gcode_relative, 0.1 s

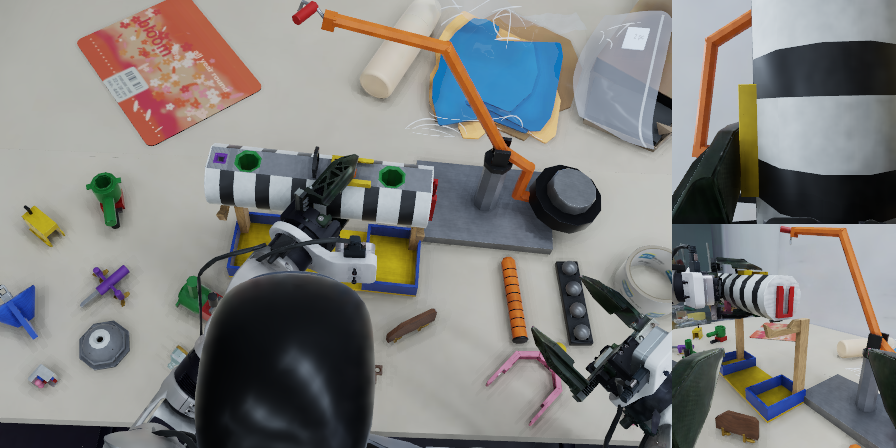R 206 -258 192, 68 70 21, 71 -70 1, 78. L 349 -34 208, 84 -55 -2, -1 1 -100, 70. Camera -101 -28 893, 50 1 -87, 3 -100 0

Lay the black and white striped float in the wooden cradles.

T1 G91 G1 X0.0 Y0.0 Z0.0 A0.0 B0.0 C0.0 S78.5
T2 G91 G1 X-0.5 Y-0.1 Z0.1 A0.0 B0.0 C0.0 S29.1
